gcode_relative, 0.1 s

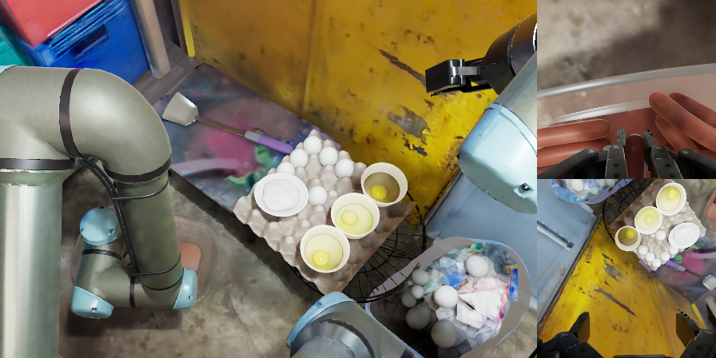R 371 -264 727, 48 -1 -88, -2 100 -2, 87. L 350 306 56, 1 0 -100, 39 92 1, 21. Camera -17 16 1232, 46 -3 -89, -4 -100 1

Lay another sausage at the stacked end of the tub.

T2 G91 G1 X13.9 Y-8.7 Z14.5 A0.8 B-1.3 C-3.8 S20.5
